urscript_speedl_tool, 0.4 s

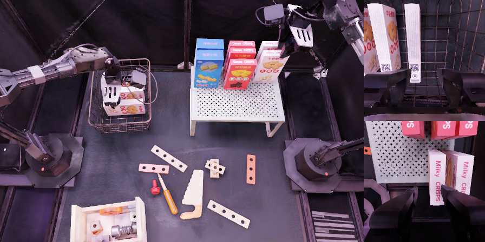R 308 627 553, -21 98 -1, -1 1 100, 29. L -235 818 490, -2 100 -2, 8 -2 -100, 39. Camera 957, 1 90 44, 100 -1 0

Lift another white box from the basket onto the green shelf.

speedl(in_tool([-0.001, -0.045, -0.001, 0.00, 0.16, 0.01]), a=5) # right
rq_move(126) # right
speedl(in_tool([0.002, -0.028, 0.035, 0.00, 0.00, 0.00]), a=5) # left
rq_move(79) # left
